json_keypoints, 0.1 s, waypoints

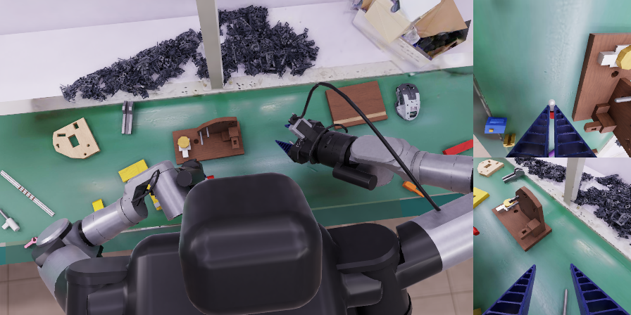R 338 -171 136, 48 61 -63, 78 -62 0, 51. L 245 65 69, 19 -17 -97, 98 9 17, 8. Camera 82 -11 1159, 20 -2 -98, -11 -99 0
{"right": {"points": [279.9, -244.5, 211.0, 310.0, -149.0, 135.9, 365.6, -193.3, 135.6]}, "left": {"points": [222.3, 84.8, 185.3, 258.5, 65.7, 71.7, 230.9, 63.3, 66.8]}}

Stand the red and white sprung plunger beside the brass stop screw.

{"right": {"points": [279.6, -245.1, 212.2, 309.6, -149.9, 136.9, 364.5, -193.8, 136.2]}, "left": {"points": [213.8, 114.9, 194.9, 277.2, 98.5, 93.9, 261.0, 105.5, 84.5]}}
